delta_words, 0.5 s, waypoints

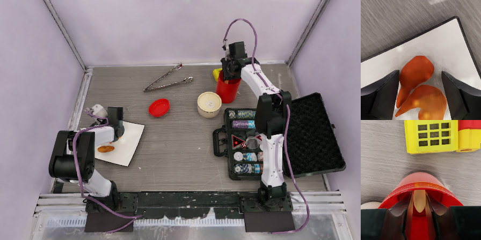R 202 855 734, -12 76 64, 98 0 19, 16. L -366 938 489, -60 64 49, 64 1 77, 57. Camera 971, -2 87 50, 100 3 0

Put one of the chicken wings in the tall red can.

R right 1 up 2 near 1 tipaway 0 open 13 L right 0 tipaway 0 close 41
